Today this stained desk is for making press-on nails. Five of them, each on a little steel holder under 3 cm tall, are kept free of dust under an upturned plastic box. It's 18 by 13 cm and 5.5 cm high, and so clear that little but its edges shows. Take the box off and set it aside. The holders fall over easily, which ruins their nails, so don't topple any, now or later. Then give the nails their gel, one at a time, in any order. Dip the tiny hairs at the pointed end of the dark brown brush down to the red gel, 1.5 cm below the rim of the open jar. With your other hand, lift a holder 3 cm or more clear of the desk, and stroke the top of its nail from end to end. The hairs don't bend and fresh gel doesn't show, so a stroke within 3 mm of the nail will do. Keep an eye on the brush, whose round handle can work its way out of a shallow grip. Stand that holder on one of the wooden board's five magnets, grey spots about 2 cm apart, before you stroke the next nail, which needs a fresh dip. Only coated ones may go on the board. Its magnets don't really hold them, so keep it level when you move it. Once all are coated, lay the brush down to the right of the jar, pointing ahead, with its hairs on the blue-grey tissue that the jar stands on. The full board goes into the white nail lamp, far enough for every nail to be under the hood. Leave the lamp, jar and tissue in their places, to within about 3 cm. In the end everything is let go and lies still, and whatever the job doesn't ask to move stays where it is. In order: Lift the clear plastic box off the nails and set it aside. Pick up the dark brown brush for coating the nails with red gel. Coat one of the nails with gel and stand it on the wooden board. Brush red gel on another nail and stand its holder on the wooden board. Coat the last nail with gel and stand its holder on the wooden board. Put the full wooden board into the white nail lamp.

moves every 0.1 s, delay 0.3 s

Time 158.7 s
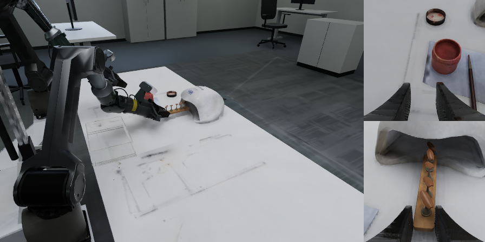C530 R486608459575546548554500416021 L439590491565562544557499418025

R527502512
R527501512
R527501512
R525501511
R524502509
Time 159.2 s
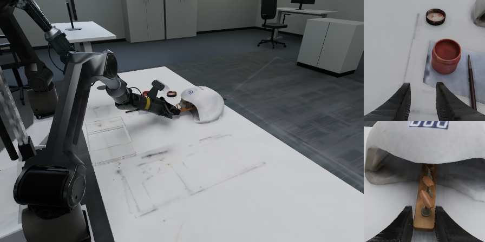C530 R496609465575546548554500416021 L439590491565562544557499418025

R517503505
R514503504
R513503504
R512502504
R512502503
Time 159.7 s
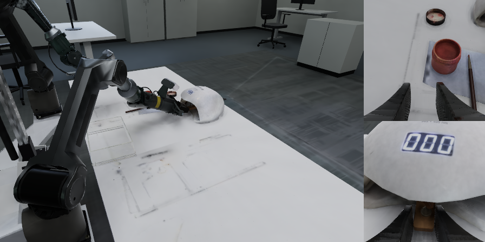C530 R505609470575545548555499416021 L439590491565562544557499418025

R512502502
R511502502
R509502502
R508503501
R506503500
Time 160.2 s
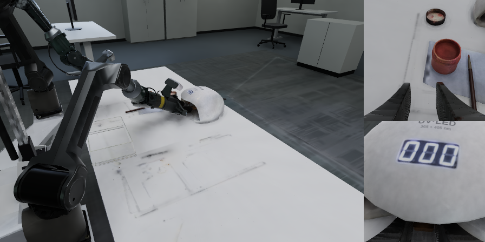C530 R508610472575546548555499416021 L439590491565562544557499418025

R505503499
R504503499
R504503499
R504502499
R504501500
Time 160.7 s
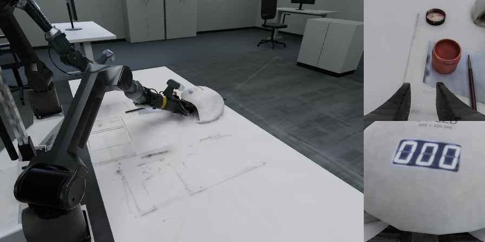C530 R509611473575546548555499416021 L439590491565562544557499418025

R504502499
R504501499
R504501499
R503501499
R501501499
hold
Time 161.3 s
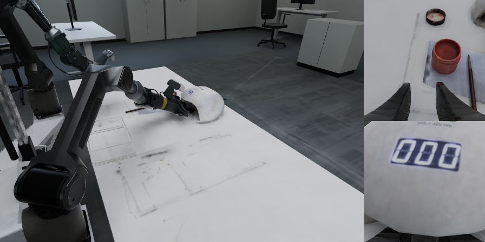C530 R510611473574546548555499416021 L439590491565562544557499418025

R500502499
R500503499
R500502500
R500502499
R500502499
R499502499
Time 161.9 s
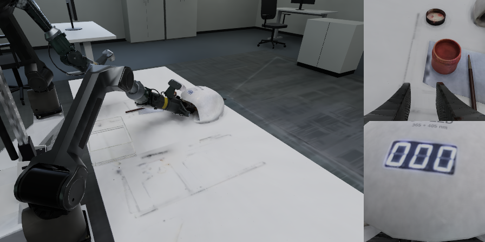C530 R510611473574546548555500416021 L439590491565562544557499418025

R499502500
R500502499
R499502500
R499502500
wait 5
R500501500500500499514
hold
R500501500500500499496
R500499500500500499489
R500499500500500499494
hold
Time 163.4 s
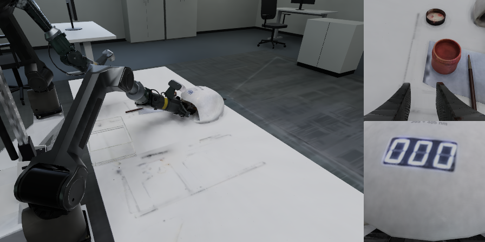C530 R510612473574546548554500416031 L439590491565562544557499418025

hold
hold
R501500499500500500510
R500500499500500500510
R500500499500500500506
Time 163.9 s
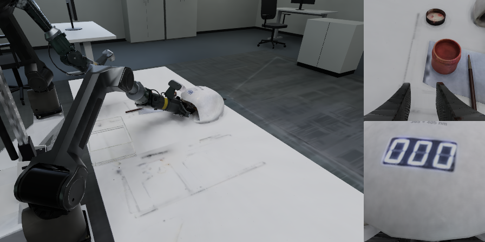C530 R510612473574546548554500416023 L439590491565562544557499418025

hold
hold
hold
R498500498
R497499497
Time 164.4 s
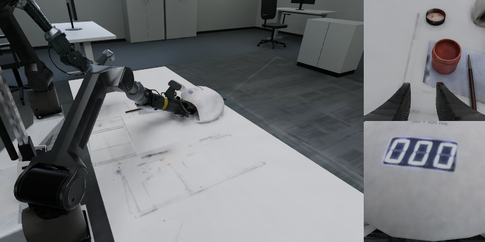C530 R510612473575546548555500416032 L439590491565562544557499418025

R492498494
R488497492
R481494489
R475491488
R469486485
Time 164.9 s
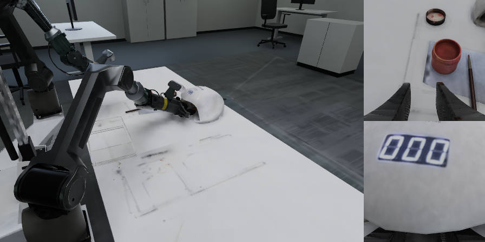C530 R510612471575546548554499416032 L439590491565562544557499418025

R468479486
R475478490503500499500
R479481492503500499500
R481484492
R483486492
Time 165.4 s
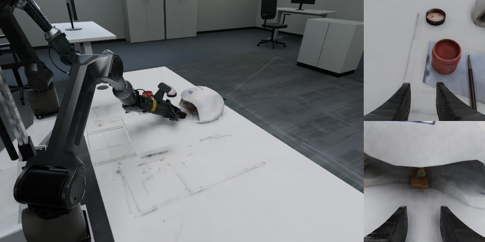C530 R500611463574548547554498416032 L439590491565562544557499418025

R484486494
R487486496
R490487497
R492488498
R492489498
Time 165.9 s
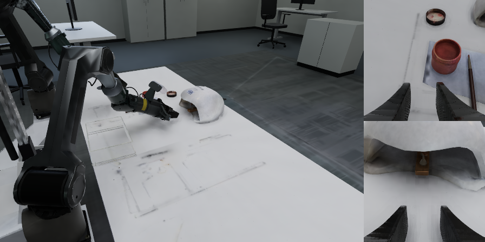C530 R492608459574548547554498416032 L439590491565562544557499418025

R491490498
R491490497
R493490498
R496491499
R498491501
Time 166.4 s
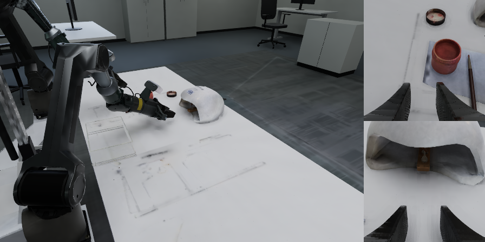C530 R489607457574547547555498416032 L439590491565562544557499418025

R499491501
R499491501
R499491502
R499493501
R499496501
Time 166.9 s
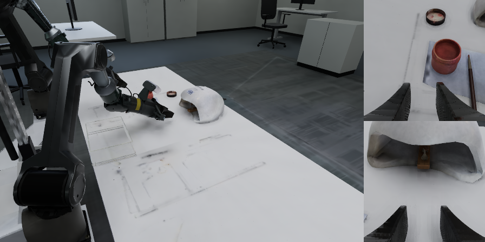C530 R488607457574547547555498416032 L439590491565562544557499418025

R500498501
hold
hold
hold
hold
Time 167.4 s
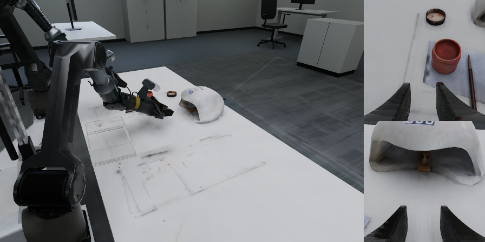C530 R488605457575546548554499416032 L439590491565562544557499418025

hold
hold
hold
hold
hold
